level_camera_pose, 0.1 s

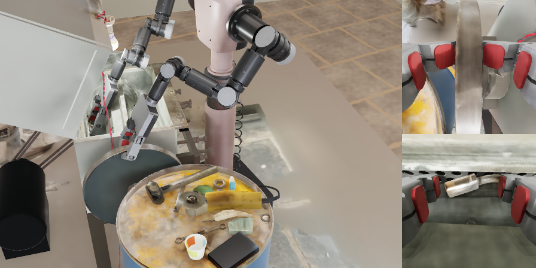R -538 1489 1995, -45 88 -14, -25 2 97, 106. L -313 1296 1539, -46 88 -12, -25 0 97, 12. Base. Head -10 60. Camera 1378, 0 61 79, 100 0 0
R365872749455588486475502597106 L422824635454588488475500597012 B500500500 E500500

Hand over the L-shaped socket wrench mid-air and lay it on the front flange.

R365872749455588486475503597106 L422824635454588488475500597011
